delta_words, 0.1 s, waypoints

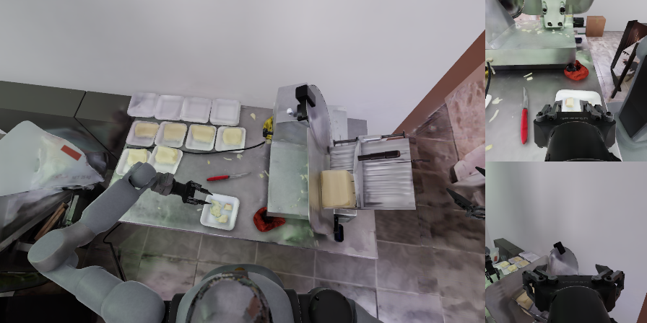R 546 650 244, -51 26 82, 85 -3 53, 102. L -143 1122 326, 78 61 -10, -13 0 -99, 38. Camera 1247, 0 91 41, 100 0 0

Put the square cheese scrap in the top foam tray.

done
